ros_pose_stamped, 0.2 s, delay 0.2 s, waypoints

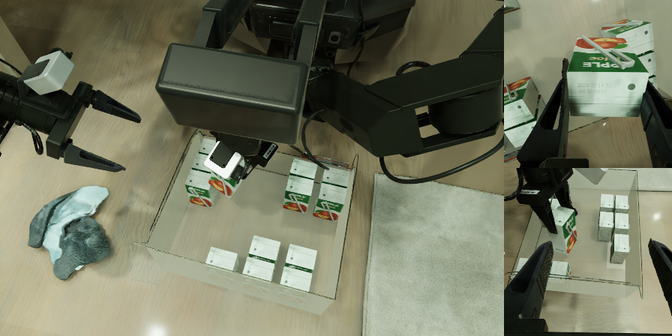R 288 -205 321, -3 91 -41, 100 3 1, 80. L 215 -69 186, 18 -27 -95, -32 -93 21, 50. Camera 556 42 768, -50 -11 -86, -21 98 0
right_pose: {position: {x: 0.2881, y: -0.2045, z: 0.3213}, orientation: {x: -0.582, y: -0.605, z: -0.380, w: 0.388}}
right_gripper: {position: 0.0798}
left_pose: {position: {x: 0.2148, y: -0.0685, z: 0.1860}, orientation: {x: 0.975, y: -0.148, z: 0.110, w: 0.123}}
left_gripper: {position: 0.0503}

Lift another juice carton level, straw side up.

right_pose: {position: {x: 0.2872, y: -0.2006, z: 0.3193}, orientation: {x: -0.585, y: -0.602, z: -0.380, w: 0.389}}
right_gripper: {position: 0.0803}
left_pose: {position: {x: 0.2398, y: -0.0426, z: 0.2160}, orientation: {x: 0.862, y: -0.329, z: 0.215, w: 0.319}}
left_gripper: {position: 0.0351}
